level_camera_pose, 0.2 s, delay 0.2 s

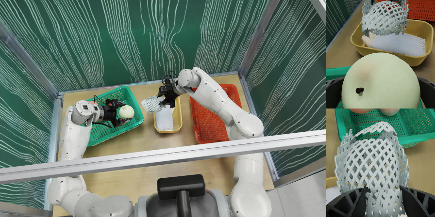R -38 1050 597, -59 81 3, -19 -17 97, 33. L -208 1054 528, 68 66 33, 35 10 -93, 73. Camera 1231, -2 89 46, 100 2 0
R490762399441581503481483597033 L448763382568566533535510407073

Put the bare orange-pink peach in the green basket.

R497760402445583506483482597000 L448763382568566533535510407032
